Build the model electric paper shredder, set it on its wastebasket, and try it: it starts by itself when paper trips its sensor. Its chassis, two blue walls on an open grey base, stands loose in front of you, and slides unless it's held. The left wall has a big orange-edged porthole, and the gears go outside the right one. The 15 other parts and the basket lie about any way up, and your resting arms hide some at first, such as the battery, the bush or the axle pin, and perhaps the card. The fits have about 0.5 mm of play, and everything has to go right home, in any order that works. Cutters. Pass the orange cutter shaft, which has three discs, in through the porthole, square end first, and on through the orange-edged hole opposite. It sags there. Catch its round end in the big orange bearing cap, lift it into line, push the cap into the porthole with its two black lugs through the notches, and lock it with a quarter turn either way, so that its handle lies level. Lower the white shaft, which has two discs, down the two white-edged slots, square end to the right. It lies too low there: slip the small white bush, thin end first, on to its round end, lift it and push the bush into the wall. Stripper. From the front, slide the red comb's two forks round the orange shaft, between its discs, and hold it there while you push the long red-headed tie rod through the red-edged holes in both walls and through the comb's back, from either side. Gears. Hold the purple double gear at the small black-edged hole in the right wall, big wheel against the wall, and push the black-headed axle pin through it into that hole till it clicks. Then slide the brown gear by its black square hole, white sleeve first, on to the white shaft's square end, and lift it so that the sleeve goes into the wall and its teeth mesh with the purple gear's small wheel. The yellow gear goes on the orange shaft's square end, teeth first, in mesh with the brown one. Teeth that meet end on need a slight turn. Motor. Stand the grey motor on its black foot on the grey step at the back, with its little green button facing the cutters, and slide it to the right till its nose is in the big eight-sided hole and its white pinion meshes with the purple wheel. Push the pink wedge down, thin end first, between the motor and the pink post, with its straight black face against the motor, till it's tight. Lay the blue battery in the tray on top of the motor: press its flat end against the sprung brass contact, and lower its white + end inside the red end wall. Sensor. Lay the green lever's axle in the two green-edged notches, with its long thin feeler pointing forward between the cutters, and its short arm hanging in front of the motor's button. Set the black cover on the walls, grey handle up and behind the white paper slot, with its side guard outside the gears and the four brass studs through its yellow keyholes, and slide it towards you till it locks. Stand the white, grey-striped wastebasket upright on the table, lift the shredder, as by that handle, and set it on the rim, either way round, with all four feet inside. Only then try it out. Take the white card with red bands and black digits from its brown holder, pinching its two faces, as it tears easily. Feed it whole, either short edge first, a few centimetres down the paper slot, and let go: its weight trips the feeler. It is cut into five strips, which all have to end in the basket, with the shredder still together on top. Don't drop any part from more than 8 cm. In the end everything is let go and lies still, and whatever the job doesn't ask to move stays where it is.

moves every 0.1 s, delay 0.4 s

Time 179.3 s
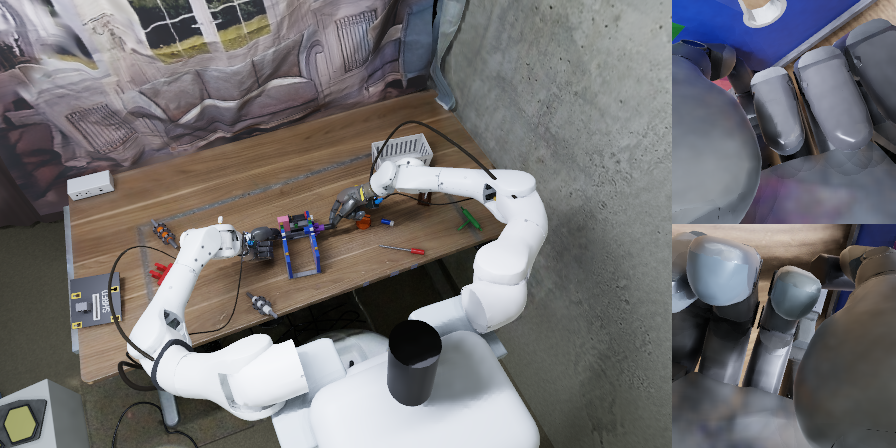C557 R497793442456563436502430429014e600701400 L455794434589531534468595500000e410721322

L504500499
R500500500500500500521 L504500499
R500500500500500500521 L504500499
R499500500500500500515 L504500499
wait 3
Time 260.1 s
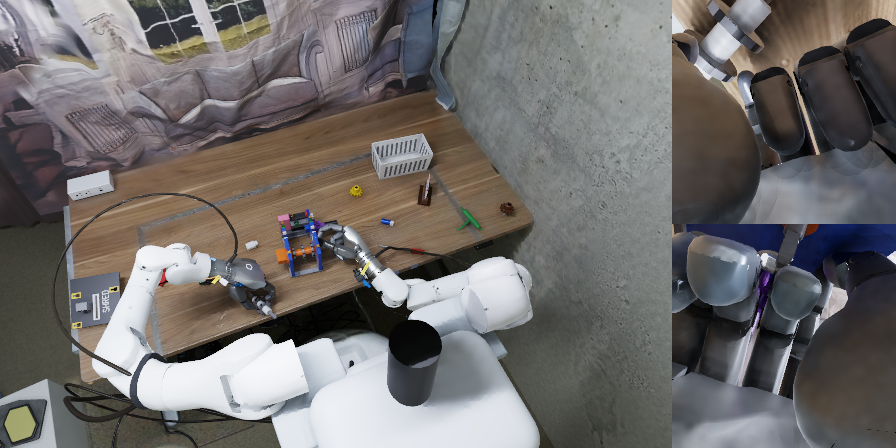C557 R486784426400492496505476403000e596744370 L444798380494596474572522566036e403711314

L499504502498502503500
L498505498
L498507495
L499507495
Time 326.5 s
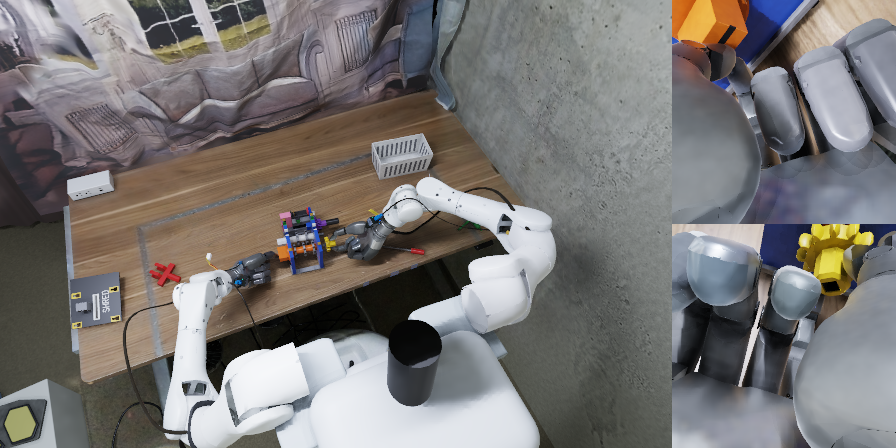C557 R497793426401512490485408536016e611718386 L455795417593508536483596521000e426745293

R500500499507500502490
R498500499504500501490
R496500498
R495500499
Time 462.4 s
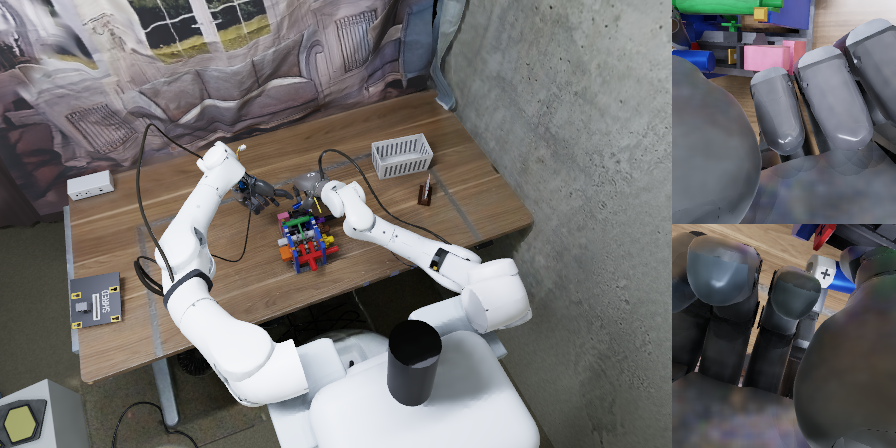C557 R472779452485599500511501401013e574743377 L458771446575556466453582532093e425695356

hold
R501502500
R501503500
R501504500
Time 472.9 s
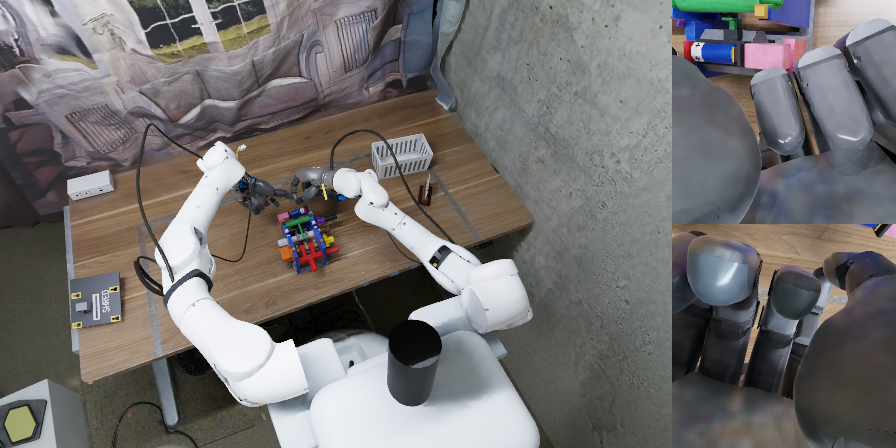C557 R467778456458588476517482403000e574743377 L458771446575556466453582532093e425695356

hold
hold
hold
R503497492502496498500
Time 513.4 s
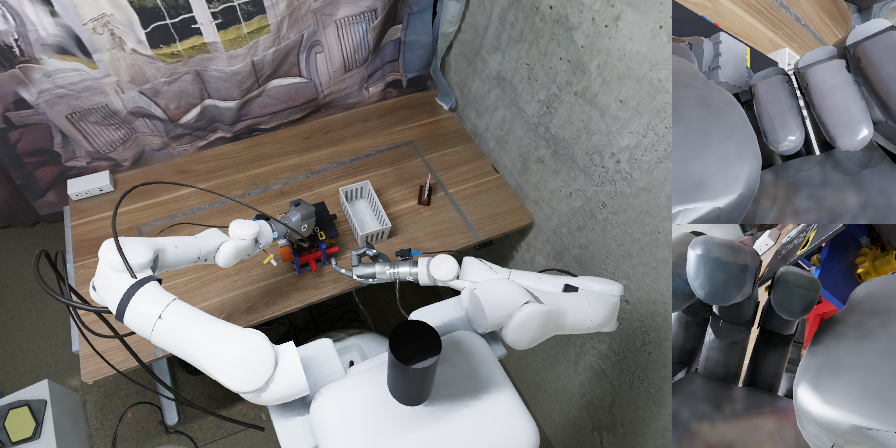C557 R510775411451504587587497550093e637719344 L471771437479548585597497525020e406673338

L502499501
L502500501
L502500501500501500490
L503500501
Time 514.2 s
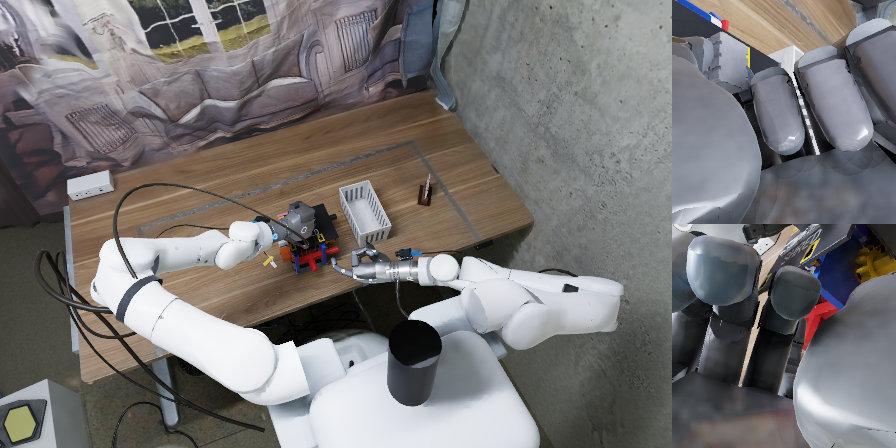C557 R510775411451504587587497550093e637719344 L471773436479549585597498526020e406674338

L503501500
L503500500
L500500500500500500490
hold
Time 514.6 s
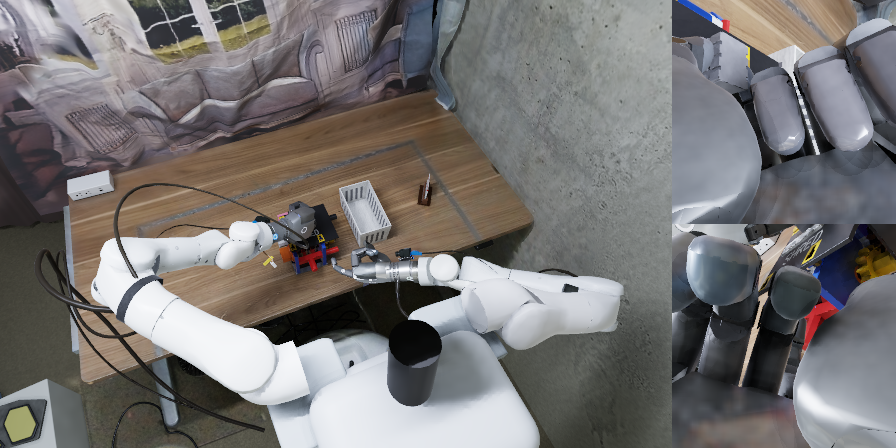C557 R510775411451504587587497550093e637719344 L471774437479549585597498526020e406674338

L500499500
hold
L500498500
L501497500
L501497499
L502498499
L500500500
hold
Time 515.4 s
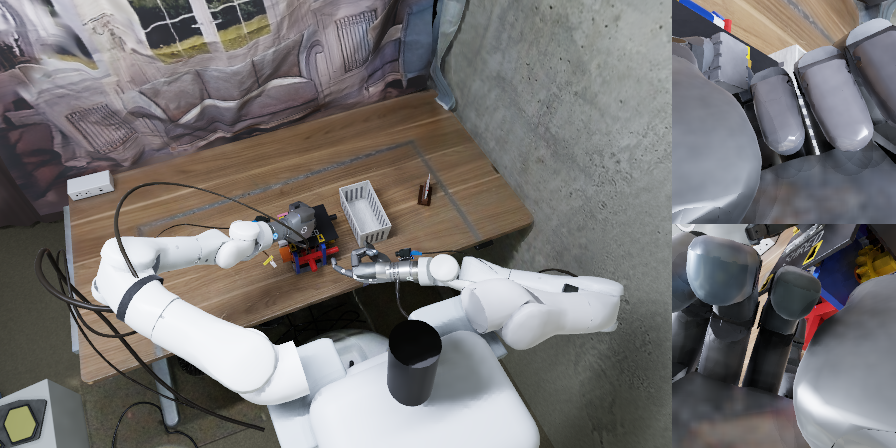C557 R510775411451504587587497550093e637719344 L471774436479549584597498526020e406674339

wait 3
L501499500
L501499499
L502499499
L503499498
L503500498501500500490
L503500498502500501490
L503500498502500501490
L503501498502500500490
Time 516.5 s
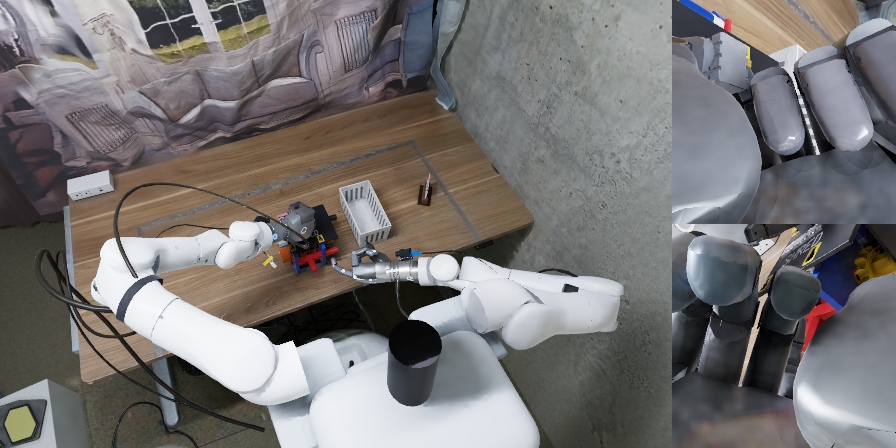C557 R510775411451504587587497550093e637719344 L471774436478549584597498526020e406674338

L503501498
L502501498
L502500498
L502500498
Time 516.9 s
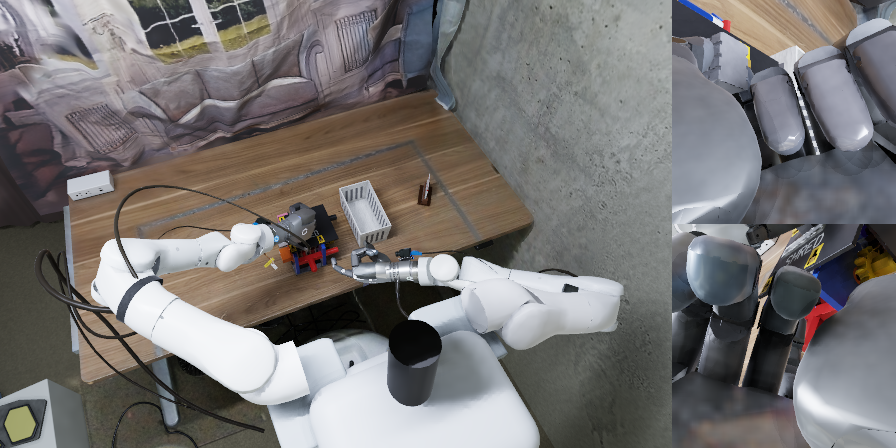C557 R510775411451504587587497550093e637719344 L471774436478546586597499526020e406674338

L502500499
L502500499
L502500499
L502500499
L501500499501500501490
L501500499
L501501499502500501490
L501502499503500501490
hold
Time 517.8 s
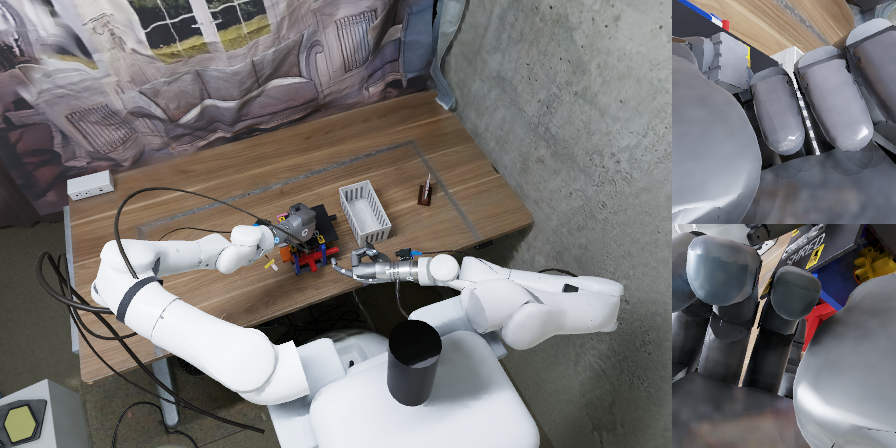C557 R510775411451504587587497550093e637719344 L471774436477545586596499526020e406675338

hold
hold
hold
L499501499
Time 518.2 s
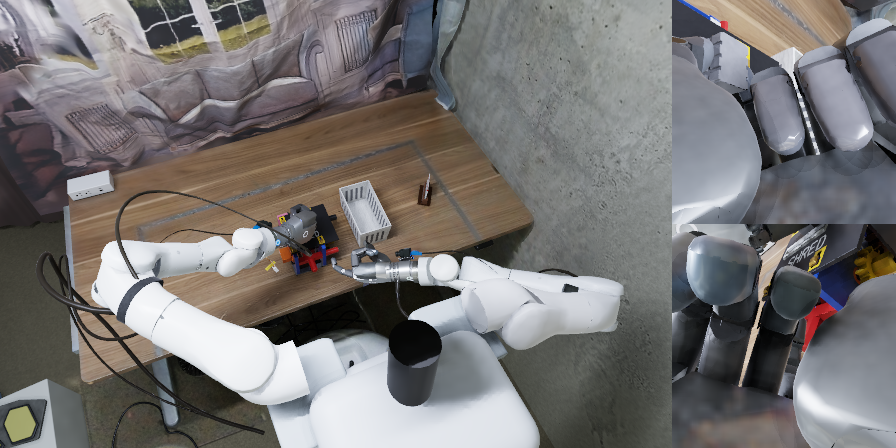C557 R510775411451504587587497550093e637719344 L471774436477543587596499526020e406675338

L498501499
L499501497
L500501496
L500501495
L500501495
L500501495
L500501494
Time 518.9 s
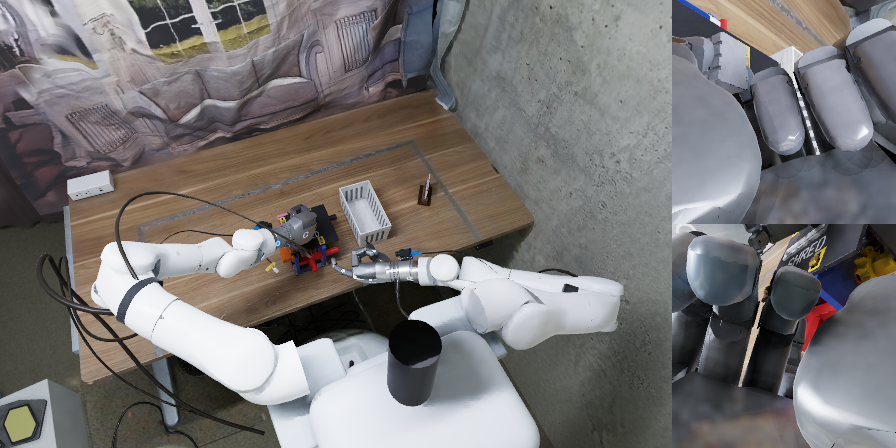C557 R510775411451504587587497550093e637719344 L472774435477543587597498526020e406675338

L501501494
L501501495
L501501495
L501501494
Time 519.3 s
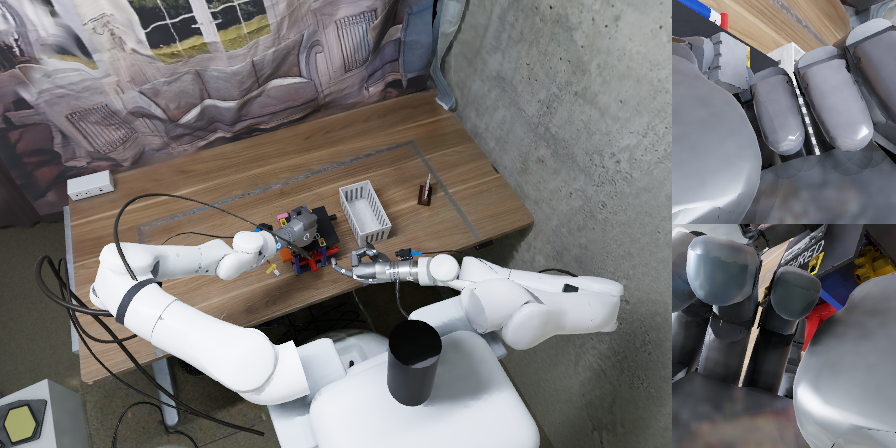C557 R510775411451504587587497550093e637719344 L472774433477543587596498526020e405675337

L501501495
L500501497
L500501498
hold
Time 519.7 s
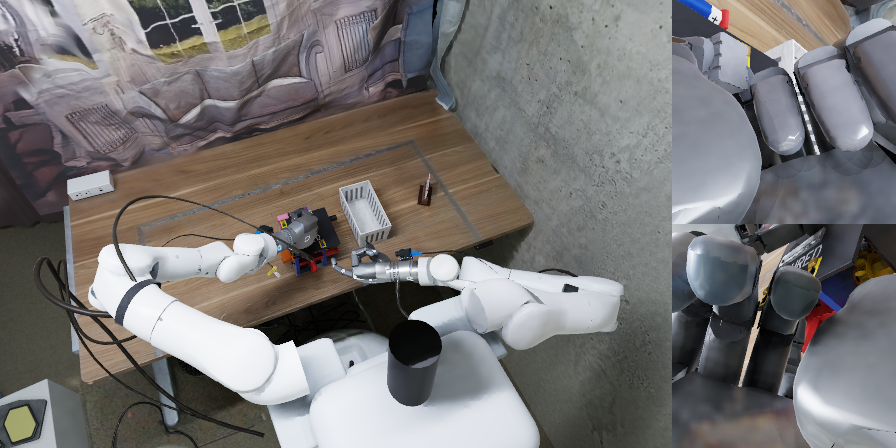C557 R510775411451504587587497550093e637719344 L473774432477543587596498527020e405675336

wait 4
R508499507493504502500
R515498514487508503500
R519497517485509503500
R517497516484509503500e504497491
R516497514484509503500e502501488
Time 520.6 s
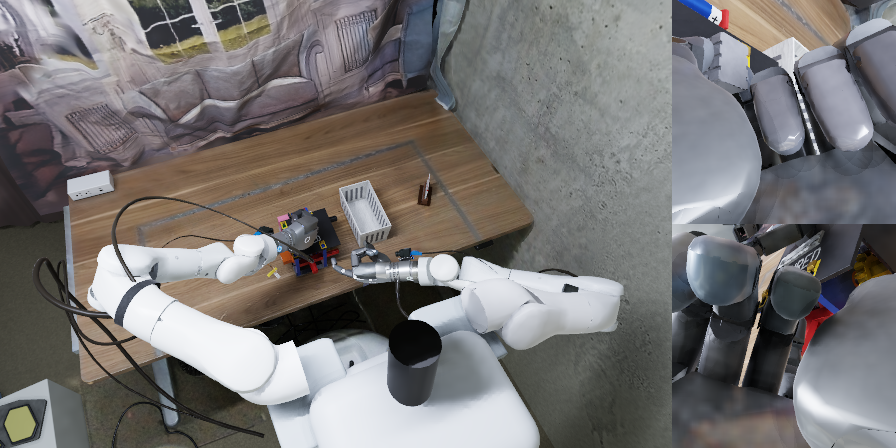C557 R511775411452507588588501548093e638718344 L473774432477543587596498527020e405675336

R515495514484509504500
R514494514484509504500
R513495513484509504500
R513494513485509503500
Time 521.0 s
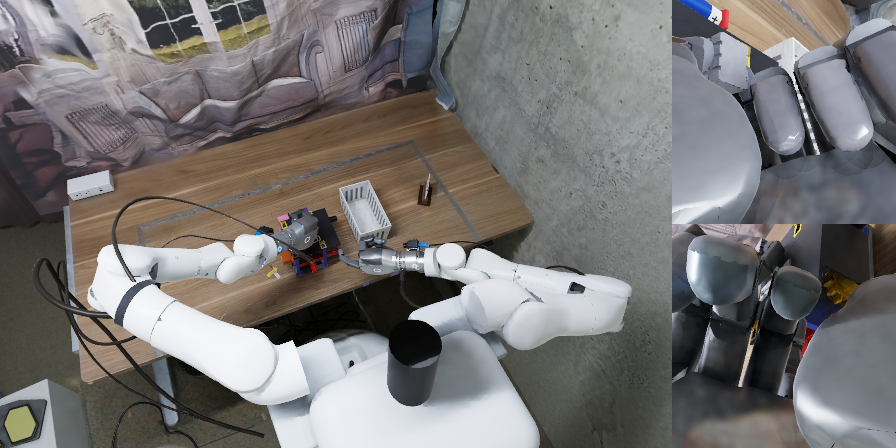C557 R518775417464527589593515533093e639716342 L473774432477543587596498527020e405675336

R513495513485510503500
R512494513484510503500e499503498
R512495512484509504500
R511492514485509504500
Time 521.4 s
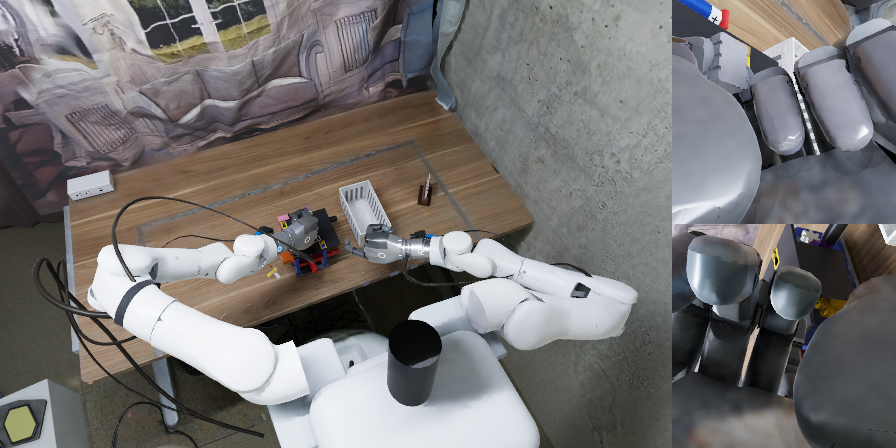C557 R523774421473547584595527516093e640715341 L473774432477543587596498527020e405675336

R513493516485510503500
R512493515485510503500
R512494514484510503500
R512494514484510503500
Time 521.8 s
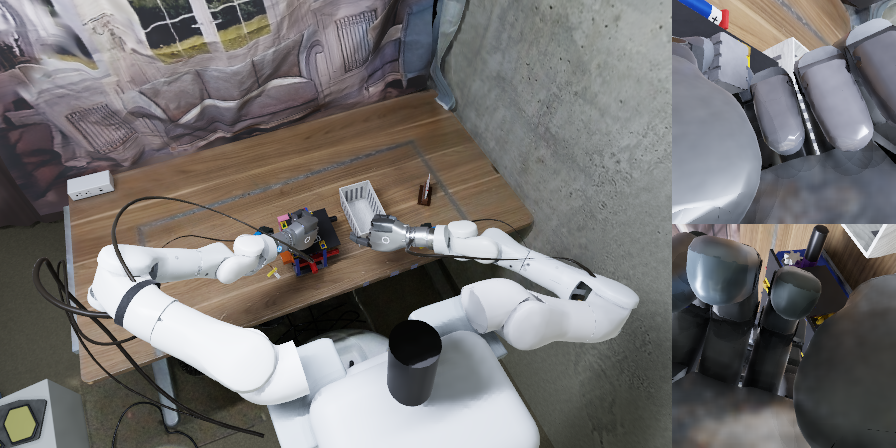C557 R528773425481567571594534493093e639716341 L473774432477543587596498527020e405675336

R512494514485509503500
R512494514485509503500
R512495513484510503500
R512495514484510503500
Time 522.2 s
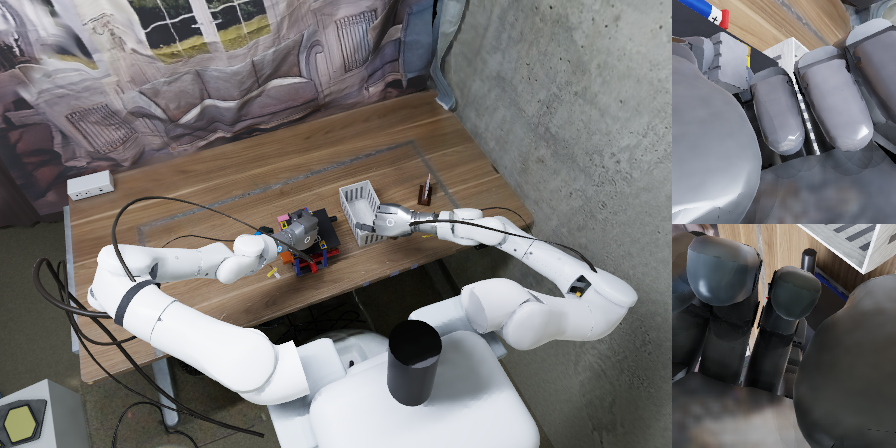C557 R531771429485581557590535474093e639715344 L473774432477543587596498527020e405675336

R512495513484509503500
R512496512484509503500e496501511
R512497512484509503500e495504510
R511496512484510503500
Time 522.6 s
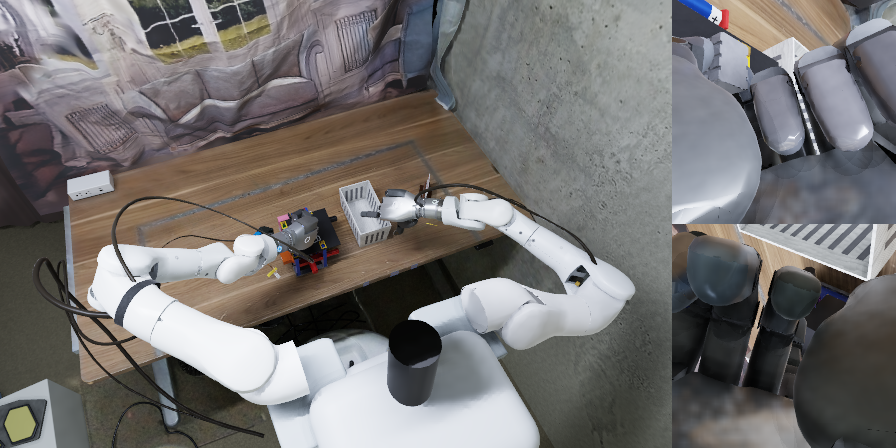C557 R535769433487592538583531454093e638714348 L473774432477543587596498527020e405675336

R511495513484510503500
R511496513484510503500
R512498512483510503500e494505511
R513498512483510503500e492509510
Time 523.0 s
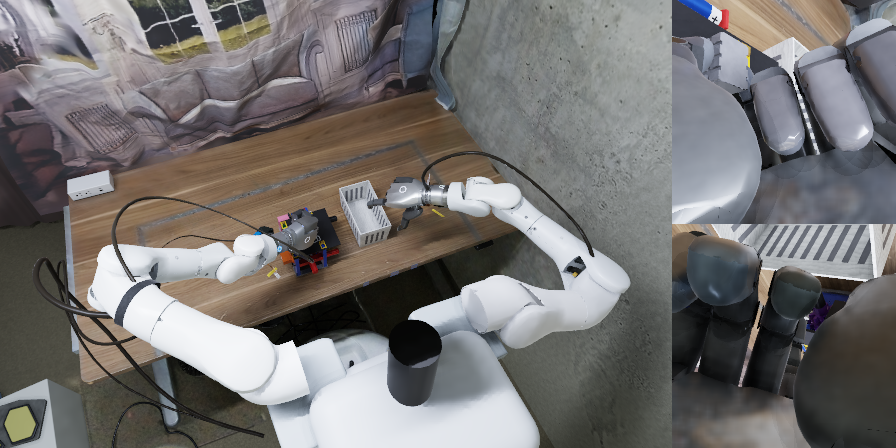C557 R539768436485598516575522437093e637713353 L473774432477543587596498527020e405675336

R510496512484509504500
R511496513484509504500
R512498513483510503500
R512499512483510503500e492507510 L500488498
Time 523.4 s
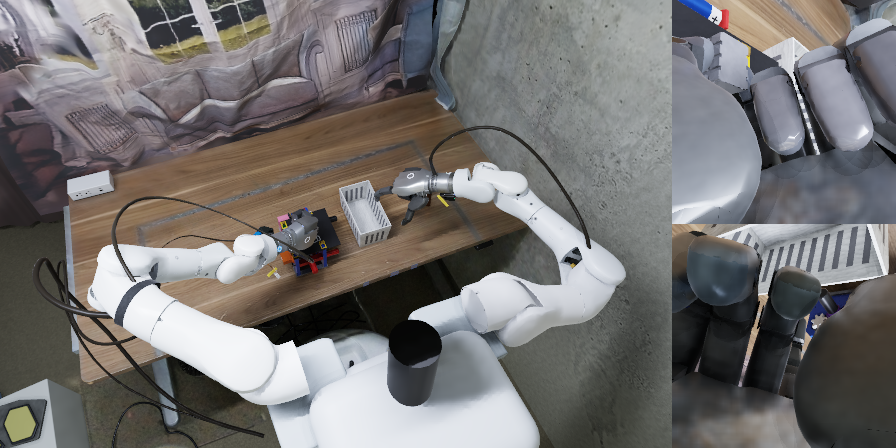C557 R544766439481598494564508424093e635713357 L473774432477543587596498527020e405675336

R512499512483510503500e491510509 L500475498
R509498511485509503500 L500462502
R508498511488508502500 L500449510504500500490
R507499508489506502500 L500440516506500499490
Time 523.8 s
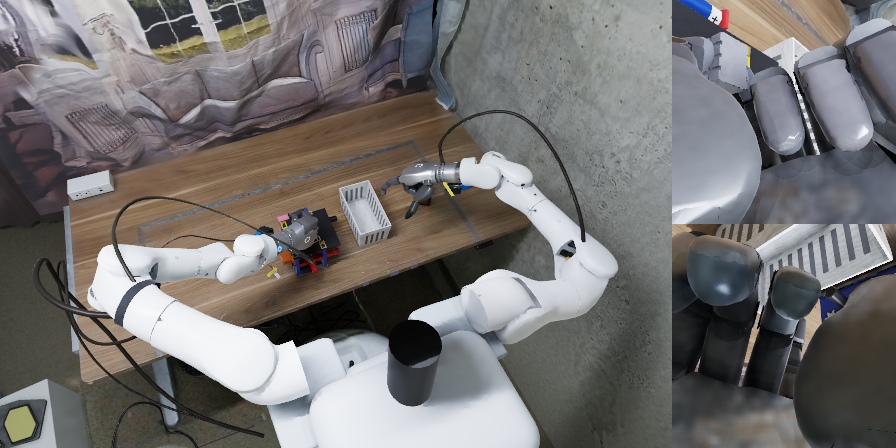C557 R548765443474593474554492416093e633714361 L473774430476544587596499527020e405674335

R508500507489506503500 L509441522507500499490
R508500508488507503500 L517446524506500500490
R508500508489507502500 L522449525506500500490
R505500506493504501500 L517458521507501500490e503490502
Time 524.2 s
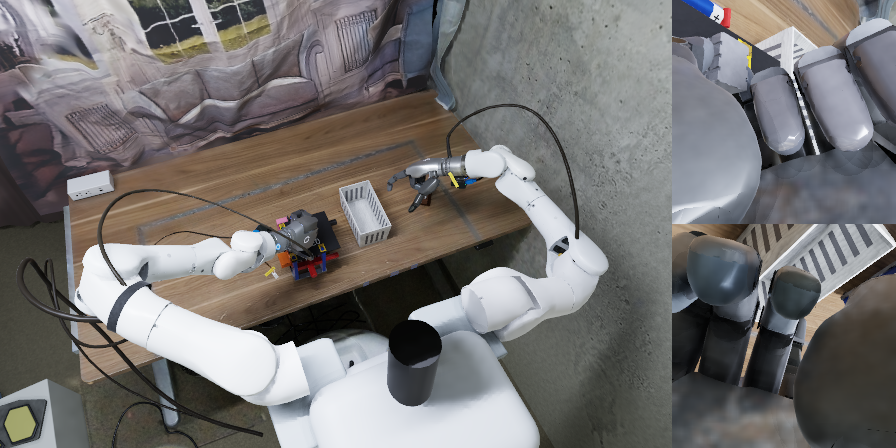C557 R551764447466585460545477414093e630716365 L473765427477548585597500526020e404667332

R504500505495503501500 L516467521507501500490e504495505
R503500504495503501500 L515474521505500500490
R503501504494503501500 L517475520505500500490
R503500503495502501500 L516474520506500500490
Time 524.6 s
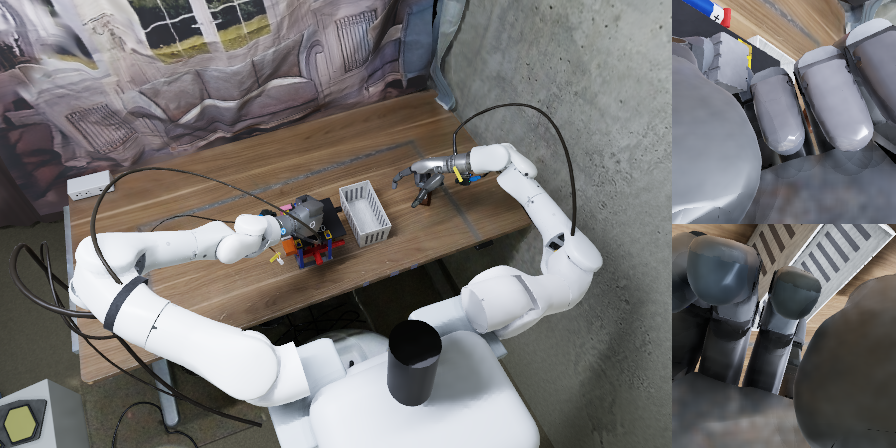C557 R554764449460578452539467414093e629716367 L478754430477547585597501526020e405661333

R502500502496502501500 L513475519506500499490
R502500502497502501500 L510477518505500499490
R502501502 L508477517505500499490
R502500502498501500500e502494503 L508477517506500500490
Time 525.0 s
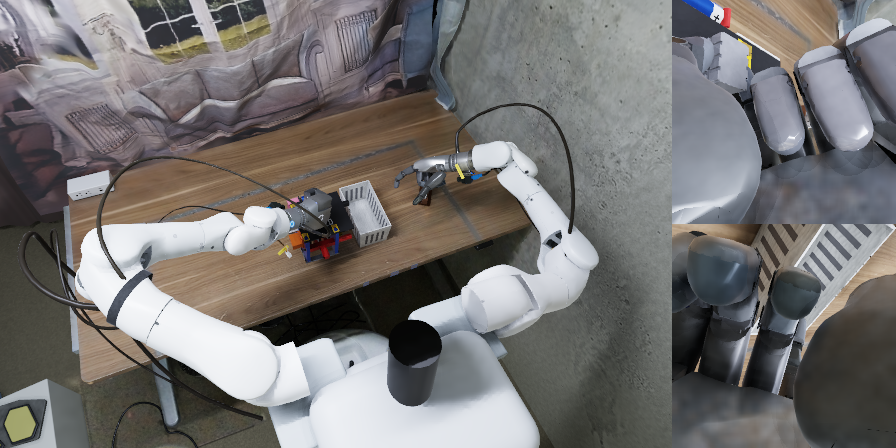C557 R555765450457574448537461415093e628717369 L483752433476547585596501526020e407660336

R501500501497501500500e502493503 L509477517506500499490
R502501502497502500500 L509478517505500499490
R501501501 L506478516505499499490
L504478515506500499490
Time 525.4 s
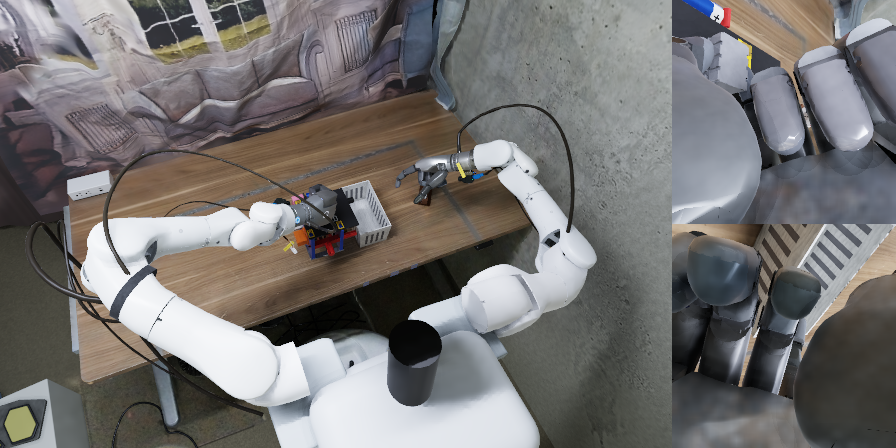C557 R556765451455572446536459416093e627717369 L486751434477547585597501526020e409659338

L502479514506500499490
L502480513505499499490
L501480513505499499490
L502479514505499500490
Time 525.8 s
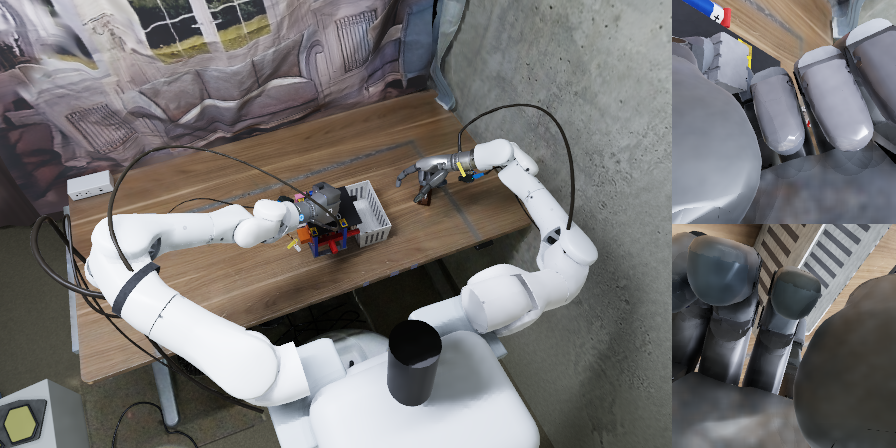C557 R556765451454570445534457416093e627715370 L488750435477547585597501526020e410659339

L502482511505500500490
L500489507503500500490
L499496503
hold
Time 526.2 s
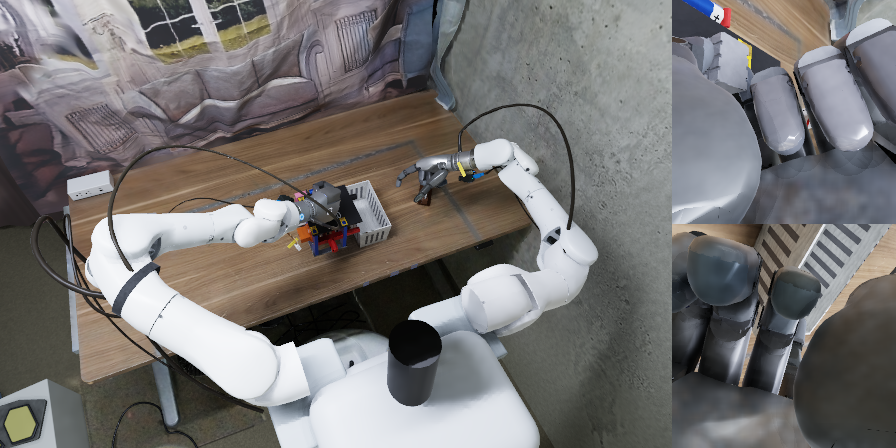C557 R556765451454570445534457416093e627715370 L488748437477546586597500526020e410659339

hold
R504501503496502501500 L514496507
R507502506491505502500 L527494514
R509504508489506503500 L537491517
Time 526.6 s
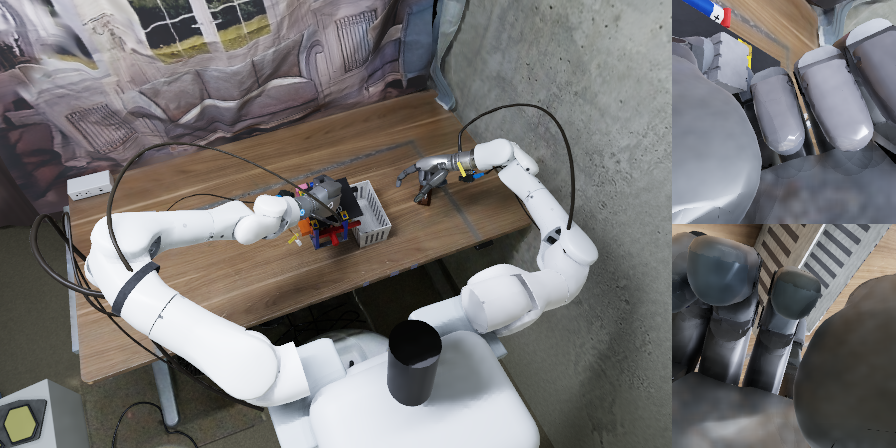C557 R556765451454570445534457416093e627715370 L488745439477543587597499526020e411658340

R505503506493504502500 L527495510
R505503507493505502500e497495508 L525499510
R507503508491506502500e496494510 L527501514
R511507509489506501500 L535499517
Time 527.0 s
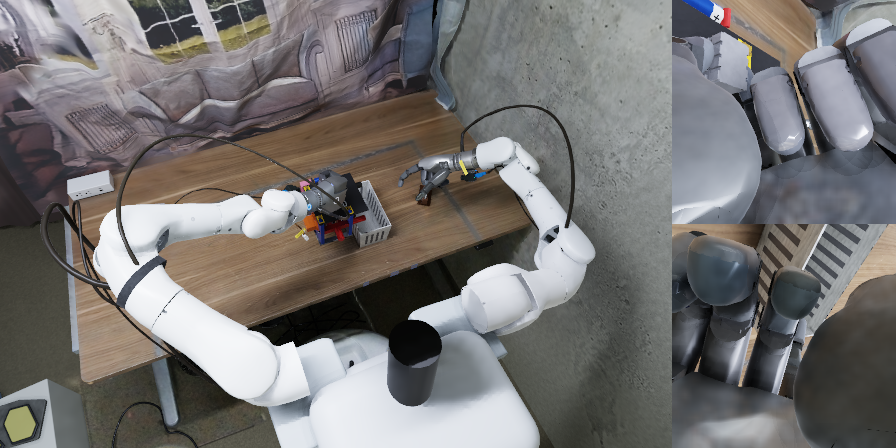C557 R558765453450563441531450420093e626715372 L495743443476543587596499527020e414658345

R506504506492504501500 L527498511e514508515
R506504508492505502500 L526502510e515510515
R509505510490506503500 L525506512
R510506510489506503500e489495515 L528505513
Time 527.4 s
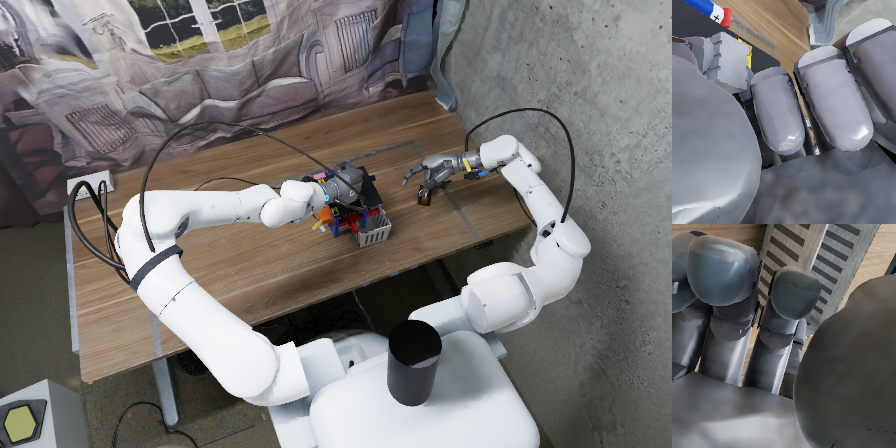C557 R561767455445555437527441424093e624715375 L505742449476543587596499527020e421658352

R505503508494504502500e495492511 L520502507
R509506508494504500500 L515505505
R510507509492505501500 L512508506
R510506510491505502500 L512509506
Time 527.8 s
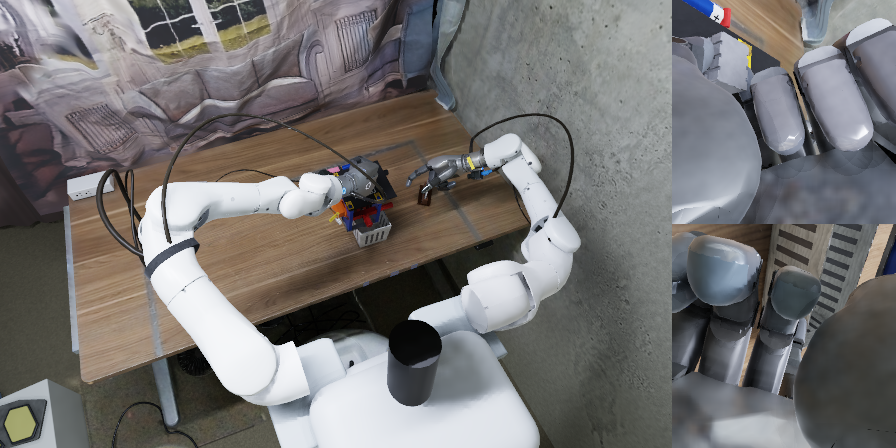C557 R564768458438543435525432431093e620715380 L515742453477543587596499526020e428661357

R508503510493504502500 L511507505
R505501508496503501500 L508505503
R503501504 L504506502
L503508501
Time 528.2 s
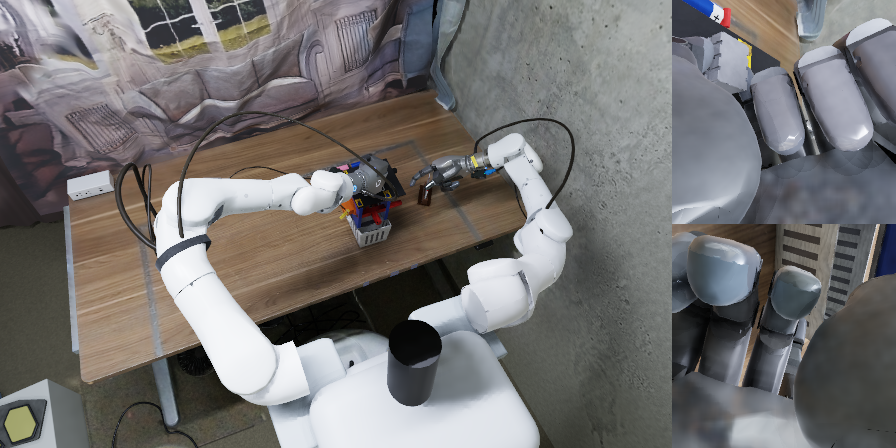C557 R568770461434536434522426437093e615714385 L520744455477543587597499526020e432662361

L502509501
L501510501
L500510501
L499508500
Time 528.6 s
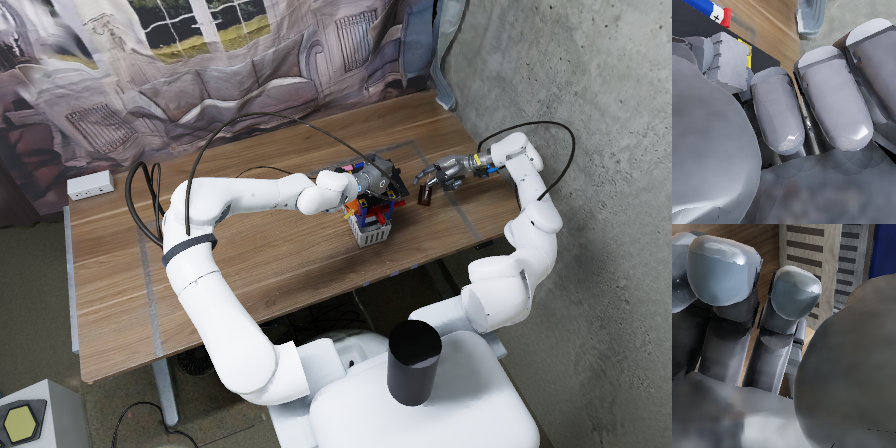C557 R569770463432533435521423439093e612713388 L522745456477543587597499526020e435664362

Re502495501 L499506500
Re502495501 L499504500
R502504499 L499503500
L499503500
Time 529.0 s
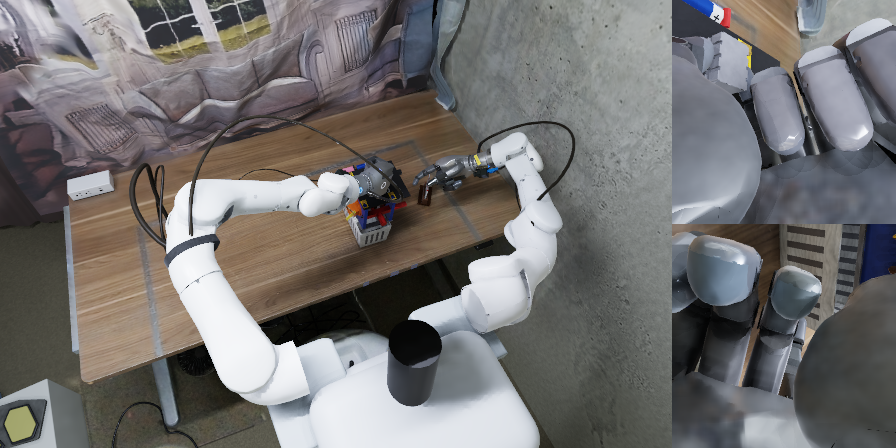C557 R569771463432533435521424439093e612713389 L523747456477543587597499526020e435666363

R499498501 L499503500
L499503500
L499502500
hold
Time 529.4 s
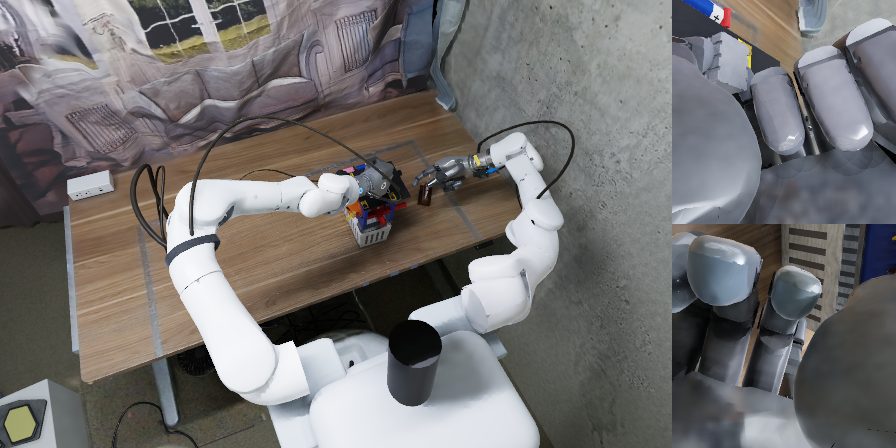C557 R569771462432534434521424439093e612712389 L523748457477543587597499526020e435666363

hold
hold
L499503500499501499490
L499506500497502499490
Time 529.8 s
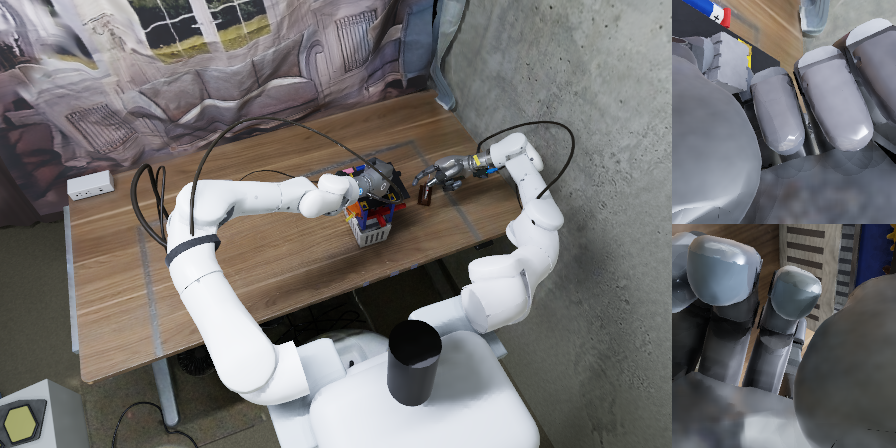C557 R569771463432533435521423439093e612712389 L523748456477543587597499526020e436666363

L499505500
L498502500
hold
hold
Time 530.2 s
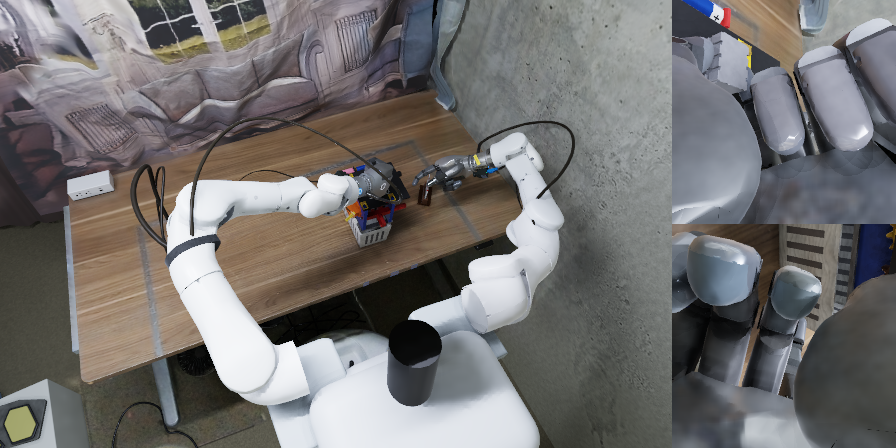C557 R569771463432533435521423439093e612712389 L523749456479545587597499524020e435667363

hold
L500500499
L500501499499499500490
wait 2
L502498500
L502498500
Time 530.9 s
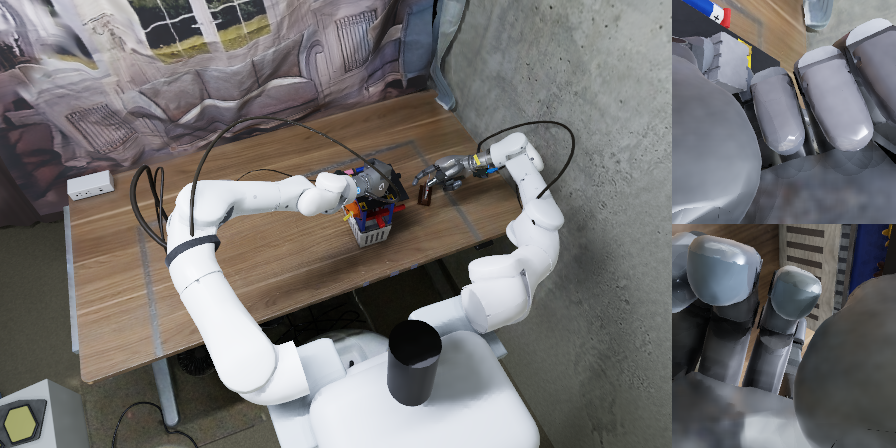C557 R569771463432533435521424439093e612712389 L522750457478546586597499525020e435667363

L502499500
L501500500
L500500501
hold
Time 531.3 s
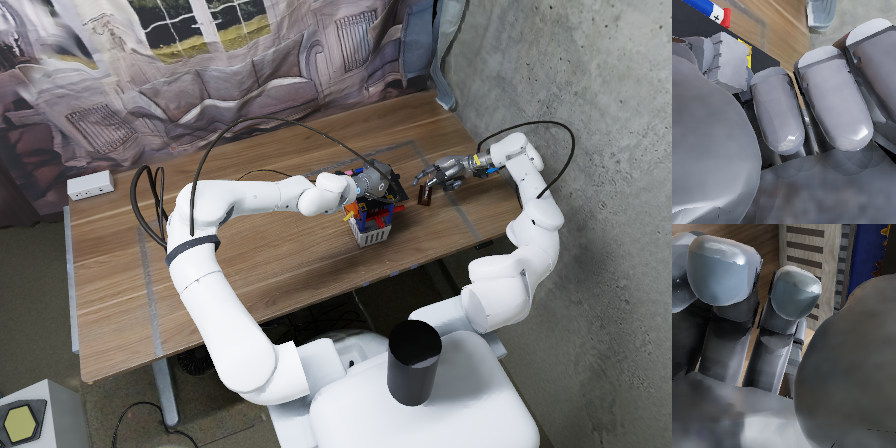C557 R569771463432533435521424439093e612712389 L522750456478546586597500525020e435667363

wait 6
L499501500
L499503500
L499504500
L500504500
L500504500
L499505500
L499505500
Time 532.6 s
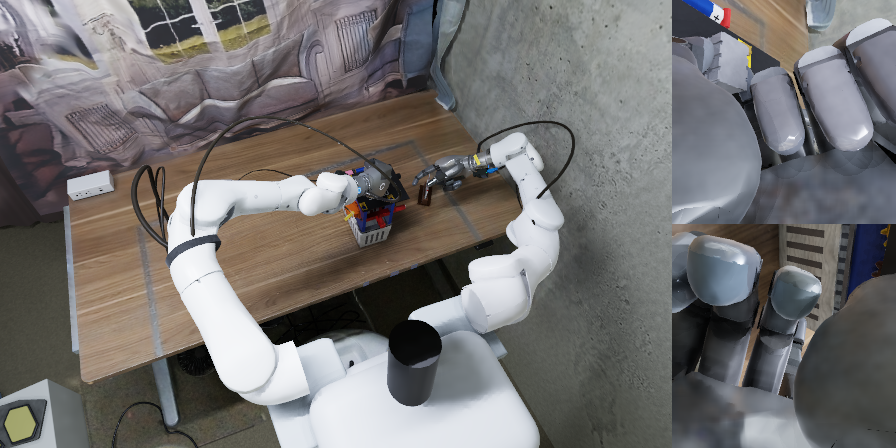C557 R569771463432533435521424439093e612712389 L522751457478546586597499525020e436667363

L499506499
L499506499
L498506499
L498506499
